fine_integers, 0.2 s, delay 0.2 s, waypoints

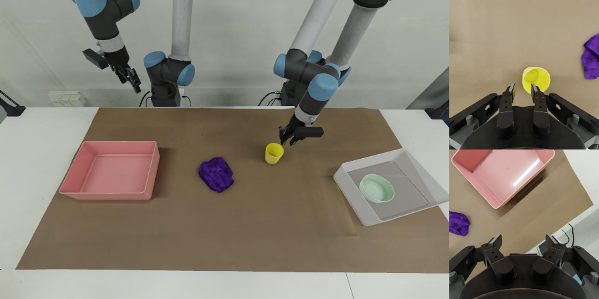R 336 -411 301, -1 -1 -100, -66 -76 1, 85. L 492 215 133, 1 -12 -99, 6 -99 12, 32. Camera 979 -61 798, -56 1 -83, 2 100 0
33585,-41066,30113,29352,-10958,-58,8493,49156,21490,13291,30236,897,55,3169

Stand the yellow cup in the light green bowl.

33580,-41064,30105,29352,-10958,-61,8492,49183,21126,10385,30217,900,35,3186
